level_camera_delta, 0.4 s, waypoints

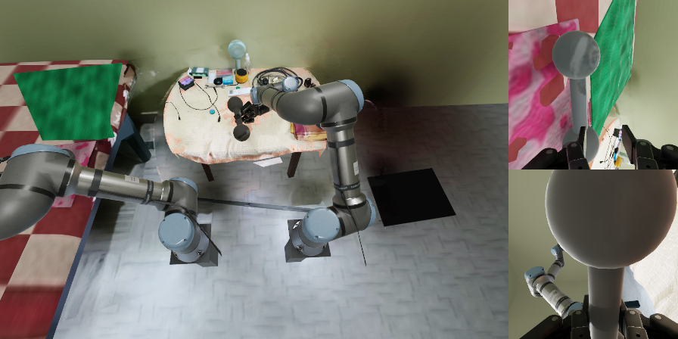R -93 866 768, -87 9 -48, 10 100 1, 32. L -1013 794 474, 22 45 87, 0 -89 46, 45. Camera 1469, -1 88 48, 100 1 0

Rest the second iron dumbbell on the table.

R485526513502501495468 L500500499500500500499
